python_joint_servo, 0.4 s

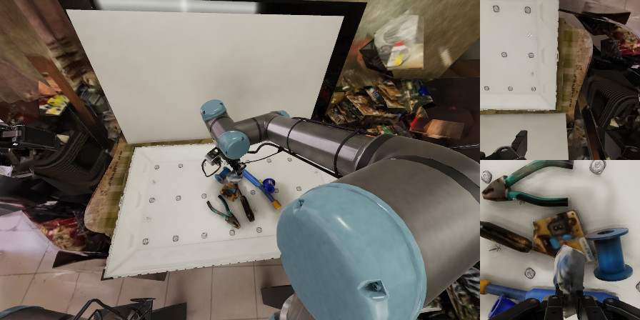R joints 106 -71 104 -110 -104 75, 467 -97 79, -14 -28 -95, 83 50 -27, 16. L joints 72 -126 112 -103 -81 -15, 375 368 411, 47 1 -88, 1 100 2, 88. Camera 69 2 751, 55 -14 -82, -15 -99 7
right.servo_j([1.852, -1.244, 1.816, -1.922, -1.807, 1.317])
right.gripper.move(0.016)
left.servo_j([1.255, -2.204, 1.960, -1.794, -1.411, -0.260])
left.gripper.move(0.088)

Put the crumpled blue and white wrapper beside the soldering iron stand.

right.servo_j([1.853, -1.286, 1.772, -1.840, -1.807, 1.317])
right.gripper.move(0.000)
